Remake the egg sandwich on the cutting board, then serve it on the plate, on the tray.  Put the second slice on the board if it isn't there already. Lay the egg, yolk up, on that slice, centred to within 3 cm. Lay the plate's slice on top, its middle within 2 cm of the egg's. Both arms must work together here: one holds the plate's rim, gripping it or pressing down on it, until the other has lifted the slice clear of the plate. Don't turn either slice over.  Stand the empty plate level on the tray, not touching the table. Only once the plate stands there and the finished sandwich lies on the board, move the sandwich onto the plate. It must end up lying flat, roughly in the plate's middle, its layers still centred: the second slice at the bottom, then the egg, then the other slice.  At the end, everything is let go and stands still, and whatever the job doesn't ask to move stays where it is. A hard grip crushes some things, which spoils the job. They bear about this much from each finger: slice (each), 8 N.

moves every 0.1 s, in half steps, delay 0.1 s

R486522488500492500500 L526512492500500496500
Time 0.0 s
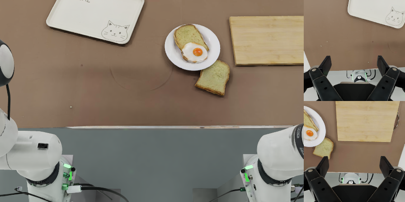C566 R610670431501600494600499504088e608626319 L394666437502600494600497496087e403628327

R472544476502484500500 L552526482500500492500
R460564466502478502500 L576538474500500490500
R466554464504480502500 L568532472502498490500
R466554454506478502500 L572532466504496488500
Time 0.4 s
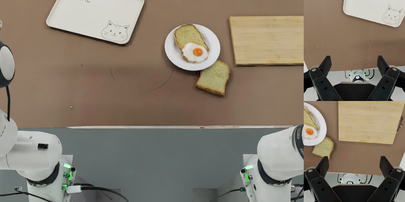C566 R606677430501600493599500510088e608625317 L401670436505600493600495494087e404628325

R466554448506476502500 L576532460504496486500
R460562442508472502500 L584536456504496484500
R468550448506478502500 L568530460504496488500
R466552448506478502460 L570532460504496488460
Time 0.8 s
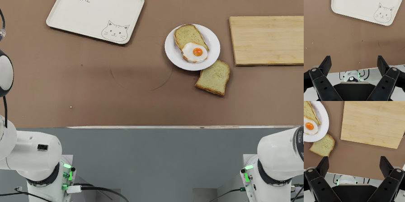C566 R601686426501600494598500521088e608624311 L411675432510599493599490494087e405627320

R466556448506476502460 L574534460504494488460
R460564448508472502460 L584538458504494486460
R468550454508478502472 L568530462502494488460
R466552452506478502488 L570532462502496488473
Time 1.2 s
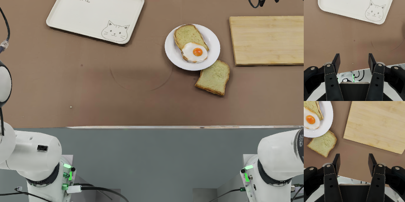C566 R595695421501600495595501531045e608624306 L421680428515599493599485494047e405626315

R466554450506476504500 L572532462504496486484
R460562448508472504500 L582536460504494486500
R468548454508478504500 L566530464504494488500
R466550452508478504500 L568530460504494488500
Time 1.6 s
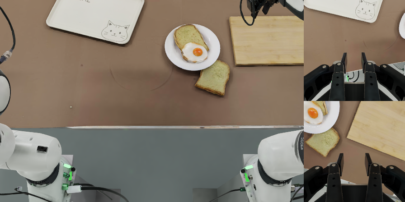C566 R590704417501600496591500541040e608624302 L432686425520598493598480494030e406625311

R462552450506476504500 L572530460504494486500
R458558448506474506500 L580534458502494486500
R464546454506478506500 L564528464502494488500
R464548454506478506500 L566530464502494488500
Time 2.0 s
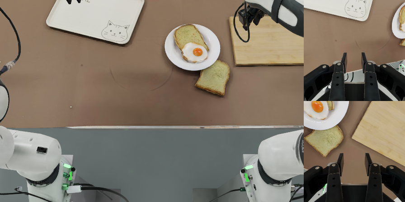C566 R585712412502600497586500551040e609624298 L442691421525597493597475494030e406625308

R460550452508478506500 L570530464504494488500
R454558448508474506500 L578534460504494486500
R462546454506480506500 L564526464504494488500
R464546454506478508500 L564526462502494488500
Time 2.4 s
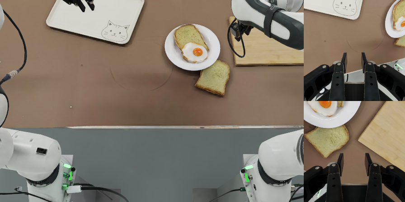C566 R579721407502600498580500560040e609624296 L452696418530595493595470493030e406625306

R462548454506478508500 L568528462502494488500
R458556450506474508500 L576532460502494486500
R464544456506480506500 L562526466502494488500
R464544456506478506500 L562526466502494488500
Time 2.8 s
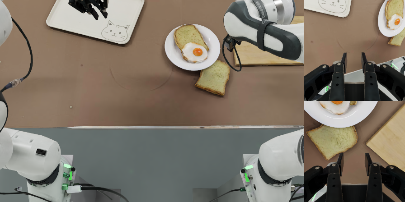C566 R574730402501600499573500568040e609624295 L463701414535594493593465493030e407625304

R462546456506478508500 L566526466504494488500
R458554452506474508500 L576530462504494486500
R466542458506480506500 L560524466502494490500
R472544464504484506500 L562526464502494490500
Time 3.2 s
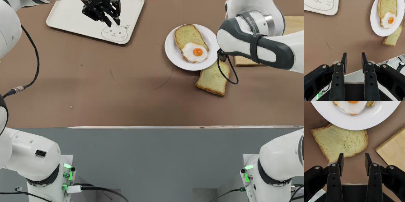C566 R568738397500600500565500576040e609624295 L473706410539592493592460493030e407625303

R476546470504486506500 L564526466502494488500
R476552472504486506500 L574530464502494486500
R480544478502488506500 L558524468502494488500
R484546484502492506500 L560526470502494488500
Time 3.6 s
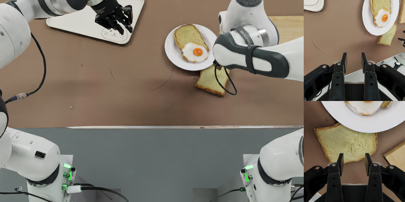C566 R566745394499600502561499580040e609624296 L483711406544590493589456493030e408625303

R488548492500494504500 L566528470502494488500
R490554496 L576534468502496486500
R490546498 L562530474500496490500
R490530498 L564534476500496490500
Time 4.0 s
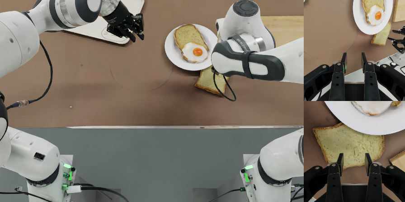C566 R565751393499600502559499580040e608624299 L493715401549587494587451493030e409625303

R492516500 L568534480500496488500
R492506500 L578540478500496486500
R492500500 L562534482502498490500
R492500500 L564536480502500490500
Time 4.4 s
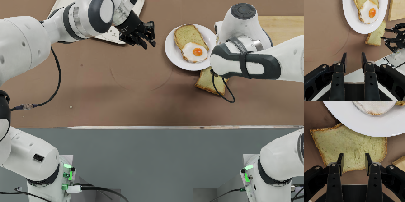C566 R565753393499600501559499581040e607624301 L503720398553585494585447495030e411625305

R494500498 L568534480502500488500
L576538476502500486500
L560532482502500488500
L562536482502500488500
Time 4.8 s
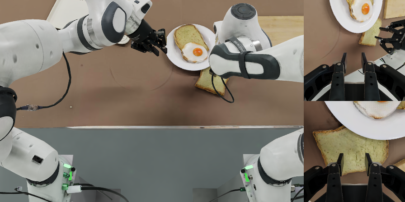C566 R563753393498600502558500581040e607624301 L513725394557582494582443495030e413626309

R504500500 L566536482504500488500
R504500500 L574538480504500488500
L562532482504502490500
L558528486502502490500
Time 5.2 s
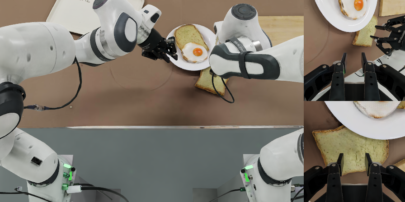C566 R564754393498600502559500581040e607624301 L523731390561579494579439495030e417626313

L552520492502500490500
L550514498502500490500
L546512498502500492500
L542510500502500492500
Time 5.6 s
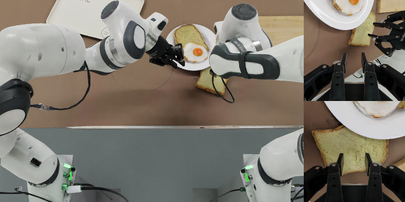C566 R564754393498600502559500581040e607624301 L528734387563577493577437495030e420627316

L536508502504500492500
L532506504504500494500
L530506504504500494500
L530504502502500494500
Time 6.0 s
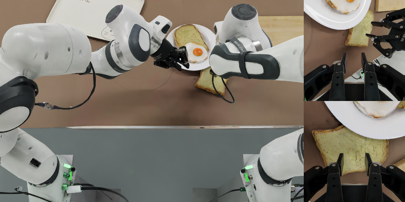C566 R564754393498600502559500581040e607624301 L532736386564576494576435495030e422628318

L530504502502498494500
L526502504502498494500
L520500506504500494500
L516498508
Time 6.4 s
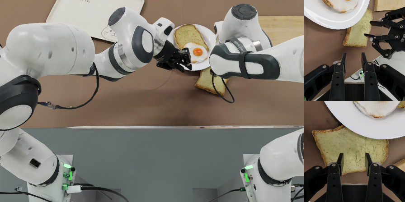C566 R564754393498600502559500581040e607624301 L534737386565575493575434495030e423629319

L512498508
L512496508
L512496508
L510498506
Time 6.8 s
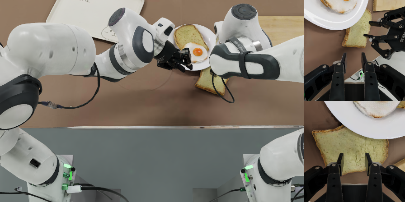C566 R564754393498600502559500581040e607624301 L534737386566575494574434494030e423629319

L508500504
L504500502
hold
hold
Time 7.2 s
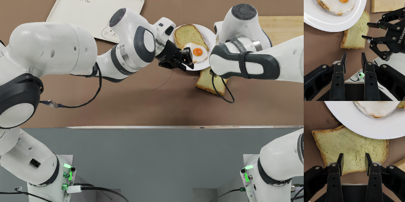C566 R564754393498600502559500581040e607624301 L536737387567574495574433494030e423629320

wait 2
R500504500
R500514502
R500518502
R498526504
R498530506
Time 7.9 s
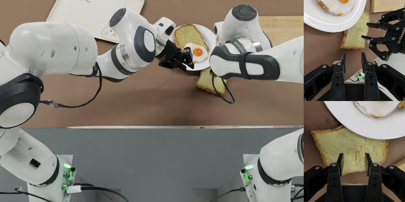C566 R564754393497600503559499581040e607624301 L536737387567574495574433494030e423629320

R496530506
R496530508
R496528508
R496528508
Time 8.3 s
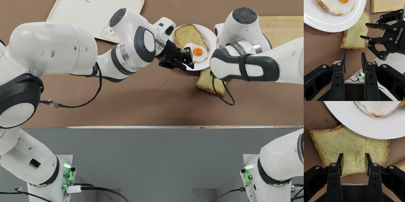C566 R564756393497600503559499581040e607624301 L536737387567574495574433494030e423629320

R496528508
R496526508
R496524508
R496524508
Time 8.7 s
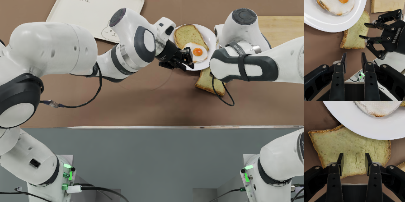C566 R564757393497600503559499581040e606624302 L536737387567574495574433494030e423629320

R496524508
R496520508
R496516508
R496514508
